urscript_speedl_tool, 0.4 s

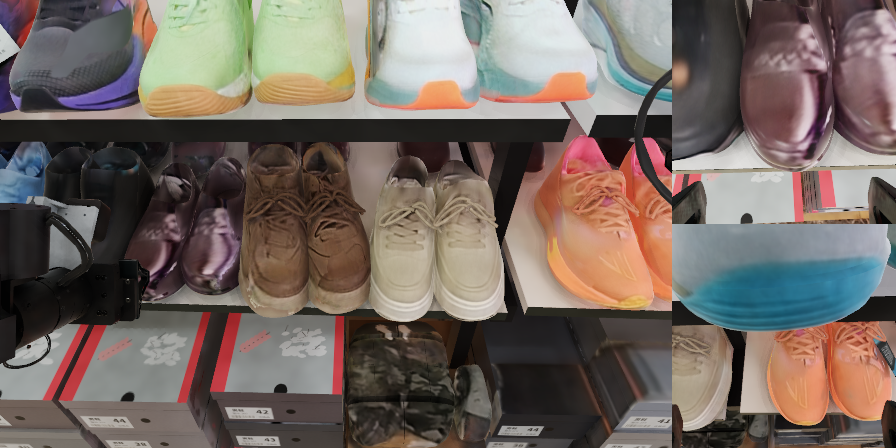R 345 245 339, 2 56 83, 100 1 -3, 98. L -290 437 381, 3 61 80, 100 1 -5, 79. Camera 546, -1 68 73, 100 2 0

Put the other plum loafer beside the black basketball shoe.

speedl(in_tool([0.000, 0.000, 0.000, 0.00, 0.00, 0.00]), a=5) # right
rq_move(0) # right
speedl(in_tool([0.000, -0.001, 0.000, 0.00, 0.00, 0.00]), a=5) # left
rq_move(46) # left
